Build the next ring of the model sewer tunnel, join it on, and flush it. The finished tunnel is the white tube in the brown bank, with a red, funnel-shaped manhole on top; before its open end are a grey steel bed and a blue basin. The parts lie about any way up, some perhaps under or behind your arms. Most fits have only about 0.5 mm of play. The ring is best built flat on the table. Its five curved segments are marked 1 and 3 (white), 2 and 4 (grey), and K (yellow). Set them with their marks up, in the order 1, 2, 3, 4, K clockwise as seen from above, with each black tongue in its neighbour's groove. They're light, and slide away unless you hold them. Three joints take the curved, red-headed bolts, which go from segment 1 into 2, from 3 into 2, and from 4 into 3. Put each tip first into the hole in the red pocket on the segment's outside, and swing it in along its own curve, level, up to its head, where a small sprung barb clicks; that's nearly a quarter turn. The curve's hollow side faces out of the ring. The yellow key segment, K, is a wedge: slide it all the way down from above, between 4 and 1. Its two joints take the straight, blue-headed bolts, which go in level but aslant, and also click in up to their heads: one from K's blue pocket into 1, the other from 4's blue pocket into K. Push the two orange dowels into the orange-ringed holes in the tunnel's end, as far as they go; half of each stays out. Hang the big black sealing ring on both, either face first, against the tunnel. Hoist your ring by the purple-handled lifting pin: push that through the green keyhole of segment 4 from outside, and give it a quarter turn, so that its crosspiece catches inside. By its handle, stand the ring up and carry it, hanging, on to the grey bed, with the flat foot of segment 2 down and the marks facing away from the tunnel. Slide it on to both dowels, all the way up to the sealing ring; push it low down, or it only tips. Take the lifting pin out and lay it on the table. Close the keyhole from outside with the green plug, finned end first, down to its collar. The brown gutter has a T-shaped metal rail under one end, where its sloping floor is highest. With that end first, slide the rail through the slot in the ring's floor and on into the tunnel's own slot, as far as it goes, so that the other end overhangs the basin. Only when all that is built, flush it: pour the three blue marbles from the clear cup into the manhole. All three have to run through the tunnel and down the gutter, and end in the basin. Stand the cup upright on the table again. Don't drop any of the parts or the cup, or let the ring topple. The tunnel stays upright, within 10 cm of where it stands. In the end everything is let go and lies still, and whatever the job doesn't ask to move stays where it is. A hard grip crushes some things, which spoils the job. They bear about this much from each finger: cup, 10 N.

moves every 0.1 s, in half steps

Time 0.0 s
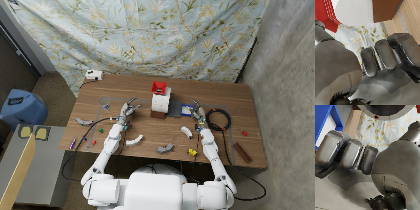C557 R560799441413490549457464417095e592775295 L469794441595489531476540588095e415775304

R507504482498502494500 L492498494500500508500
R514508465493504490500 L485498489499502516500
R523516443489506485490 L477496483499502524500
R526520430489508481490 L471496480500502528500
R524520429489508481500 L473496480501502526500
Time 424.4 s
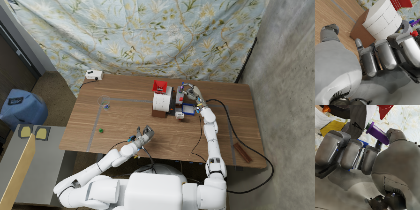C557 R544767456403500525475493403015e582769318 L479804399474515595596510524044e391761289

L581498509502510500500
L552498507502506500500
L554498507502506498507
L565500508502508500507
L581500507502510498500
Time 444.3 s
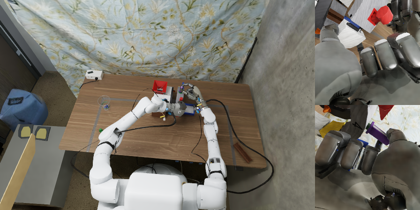C557 R544767456403500525475493404015e582770318 L539794435514553583597508479046e438745352

R496504502 L498504500
R496504500 L498506500
R496504500 L500506500
R496506500 L500508500
R496506500 L498508498
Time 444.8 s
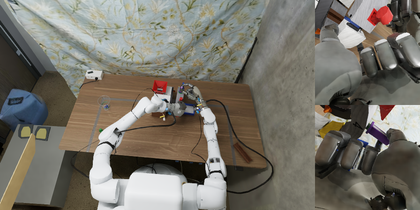C557 R544767456403500525475493404015e582769318 L539794435514553583597507479046e438745352

R496506500 L498508498
R496506500 L500508498
R496506500 L500508500
R494506500 L500508500
R494506500 L500508498
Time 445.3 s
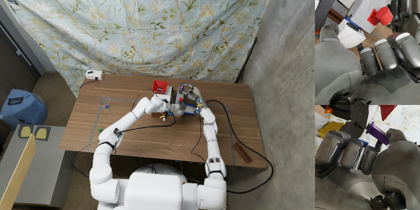C557 R544768456403500525475493404015e582769318 L539795435514553583597507479046e438745351

R494506500 L500508498
R496506500 L500510498
R496508500 L498510498
R496506500 L498508496
R494506500 L500508496
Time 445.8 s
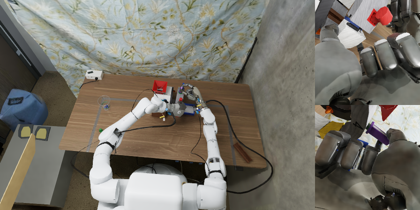C557 R544769457403500526475493404015e582769318 L538795435514553584597507479046e438745351

R494504500 L500508496
R496504500 L500506496
R496504500 L500504498
R496504500 L500504498
R498504500 L500504498
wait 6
L502500502
R500502500 L502502502498498500490
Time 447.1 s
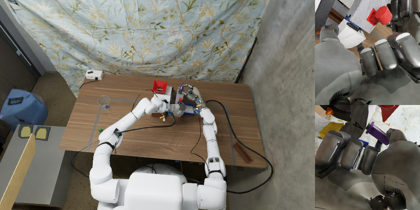C557 R543769457403500525475493404015e581769318 L538796435514553584597507479046e438746351

R502502500 L502500502
L504500502
R502502500
L502500502
R502502500502500500490 L502500504
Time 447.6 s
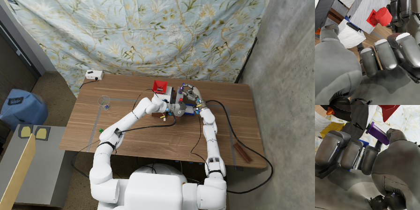C557 R544769457403500525475493403015e581769319 L539796436513554583598507480046e439745351

R502502500 L504500504
L504500502498498500490
R500502500 L504500502
hold
R502502500502498500490 L502500504
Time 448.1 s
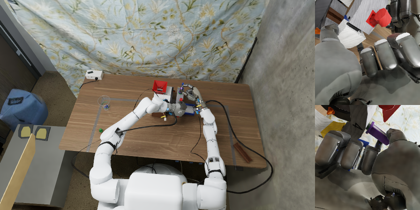C557 R544770457403500525475494403015e581769319 L540797436513554583598507480046e440745352

hold
hold
hold
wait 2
R500500498
L500498500500498500490
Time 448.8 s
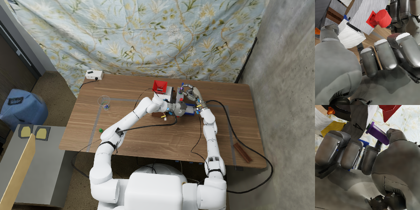C557 R544770457403500525475494403015e581769320 L540797436513555583598507480046e440745352

R500500496502500500490
R500500496 L500498500500496500490
R500504496
R500502496502502500490
R500502496
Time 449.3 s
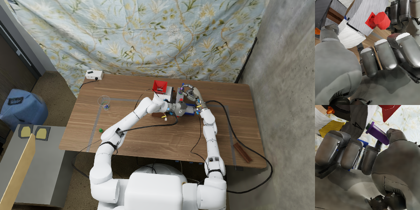C557 R544770456403500525475495403015e581769319 L540797436511555583598507482046e440745352

R500502494
R500502494
R500504494502500500490
R500504496
R500504496502500500490
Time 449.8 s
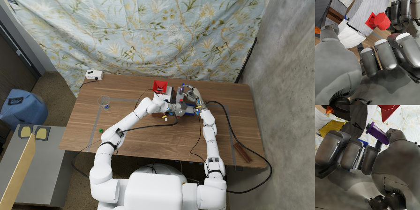C557 R544770455403499525475497403015e581769319 L540797436511555583598507482046e440746351

R500504496
R500506496502502498490
R500506494
R500506492
R500506492
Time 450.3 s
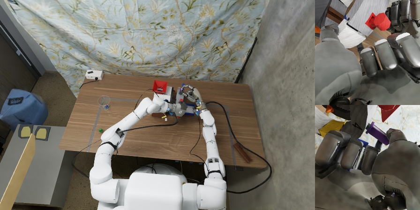C557 R544770455404499526474498404015e581770318 L540797436511555583598507482046e441746351

R500506496
R500506496
R500506496
R500506498
R500506498
R500506498
R500506498
R500506498
R500504498
R498504498
R498504498
R498504500
R498504500
R498504500
R498504500
R498504500
R498504500
R500504500
R500506500
R498506500 L498500502
R498506500
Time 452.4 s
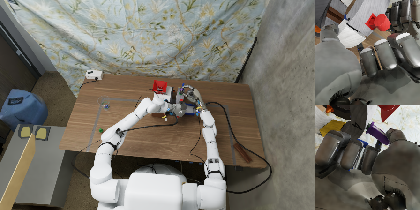C557 R544770454404499527473499404015e581770318 L540797435511555583598507482046e440746351

R498506500 L500498500
R498506502 L500498500502498500490
R498506502
R498506502 L498500500
R500506500
R500506500
R500506502 L498500500502500500490
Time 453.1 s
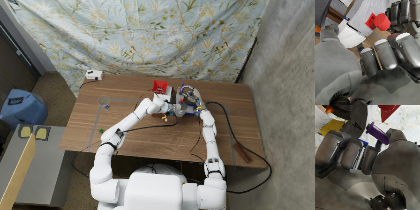C557 R544770454404499526474499404015e581770318 L540797435511554583598507483046e440746351

R500506502
R500506502 L500500500
R500506500
R500504500
R500504500
R500504500
R500504500
R500504500
R500504500
R500504500
R500504500
R500504500
R500504500
R500504500
R500504500
R500504500
hold
R500502500
R500502502
hold
R500500502
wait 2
R500498500
